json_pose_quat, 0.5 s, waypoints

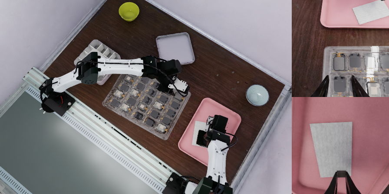R 244 -342 44, 10 3 -99, 37 -93 1, 15. L 352 -92 82, 10 -57 -81, -99 -11 -4, 41. Camera -17 -179 1175, 23 16 -96, 58 -81 0
{"right": {"position": [0.244, -0.342, 0.044], "rotation": [0.003, -0.981, -0.188, -0.054], "gripper": 0.015}, "left": {"position": [0.352, -0.092, 0.082], "rotation": [0.188, 0.705, -0.640, 0.241], "gripper": 0.041}}

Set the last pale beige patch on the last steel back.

{"right": {"position": [0.276, -0.297, 0.065], "rotation": [0.001, -0.947, -0.309, -0.090], "gripper": 0.011}, "left": {"position": [0.331, -0.017, 0.128], "rotation": [0.198, 0.689, -0.644, 0.265], "gripper": 0.064}}
